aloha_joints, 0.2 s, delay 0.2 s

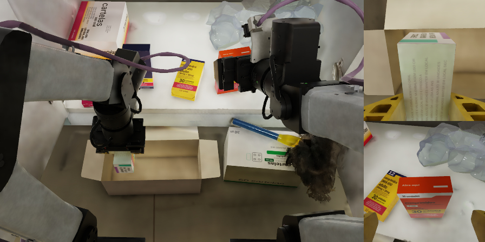R joints 8 71 29 12 -6 -3, 356 -116 282, 84 21 -50, 24 -97 -1, 90. L joints -14 87 38 -37 -5 -17, 223 139 154, 8 7 -99, 5 -100 -6, 38. Camera -89 3 711, 57 2 -82, 2 -100 -1
[-0.244, 1.516, 0.659, -0.649, -0.089, -0.291, 0.40, 0.136, 1.235, 0.501, 0.204, -0.096, -0.046, 0.95]

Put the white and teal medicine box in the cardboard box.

[-0.246, 1.531, 0.650, -0.627, -0.091, -0.293, 0.37, 0.142, 1.295, 0.508, 0.275, -0.090, -0.045, 0.96]
